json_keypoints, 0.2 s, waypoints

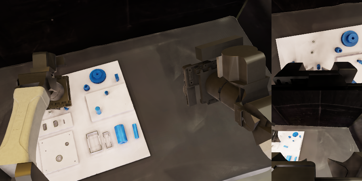R 339 -252 223, 75 0 -66, -1 -100 0, 74. L 495 134 32, 32 -4 -94, -16 -99 -1, 31. Camera 139 -5 766, 41 -14 -90, -33 -94 0
{"right": {"points": [248.5, -251.3, 302.4, 339.0, -204.7, 223.3, 338.4, -298.7, 223.2]}, "left": {"points": [456.1, 139.2, 145.1, 490.9, 109.0, 31.5, 499.3, 159.1, 32.1]}}

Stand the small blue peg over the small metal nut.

{"right": {"points": [248.5, -251.3, 302.4, 338.9, -204.7, 223.2, 338.4, -298.7, 223.1]}, "left": {"points": [455.8, 136.6, 142.7, 491.9, 105.8, 29.5, 500.2, 156.1, 30.0]}}
